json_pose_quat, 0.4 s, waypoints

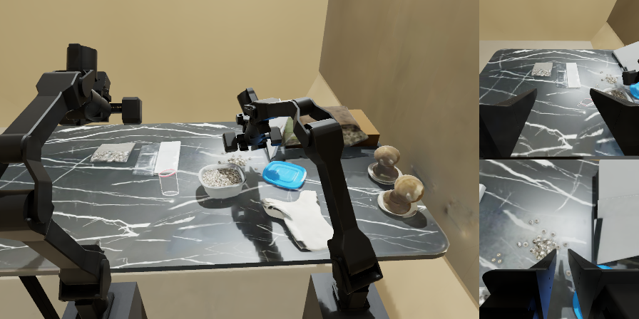R 522 -90 61, 52 10 -85, 19 -98 0, 17. L 350 276 278, 76 1 -66, 0 -100 -1, 86. Camera -415 -13 675, 82 -4 -57, -5 -100 0
{"right": {"position": [0.522, -0.090, 0.061], "rotation": [0.027, -0.957, -0.093, -0.273], "gripper": 0.017}, "left": {"position": [0.350, 0.276, 0.278], "rotation": [0.005, -0.910, 0.001, -0.415], "gripper": 0.086}}

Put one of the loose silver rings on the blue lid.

{"right": {"position": [0.545, -0.095, 0.039], "rotation": [0.016, -0.958, -0.054, -0.281]}}
